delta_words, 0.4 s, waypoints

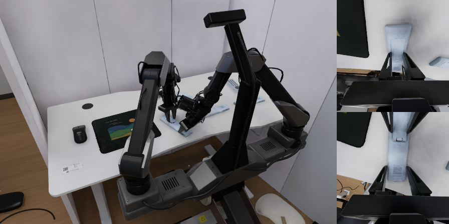R 72 675 802, -36 86 36, 72 1 69, 49. L 13 664 867, 9 99 -8, 74 -1 67, 27. Camera 694, 0 59 81, 100 0 0

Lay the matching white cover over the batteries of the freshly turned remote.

R close 13 L right 1 up 8 near 1 open 15
